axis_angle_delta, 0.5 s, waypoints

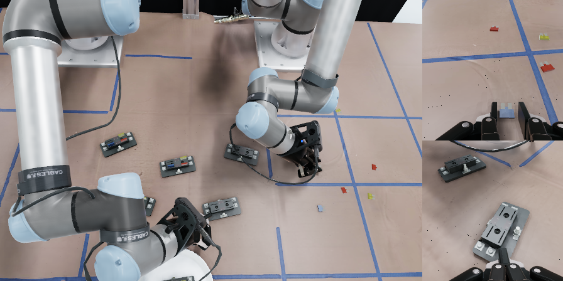R 653 52 21, -48 55 -68, 76 65 0, 0. L 498 373 18, 7 74 -67, 100 -9 0, 26. Camera 871 14 798, -50 6 -86, 2 100 6

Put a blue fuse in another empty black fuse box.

right rotation: 0.32 -0.93 -0.16 0.3; gripper: 0.0
left position: 0.0 0.0 -0.3; rotation: -0.01 0.39 -0.92 0.5; gripper: 2.6
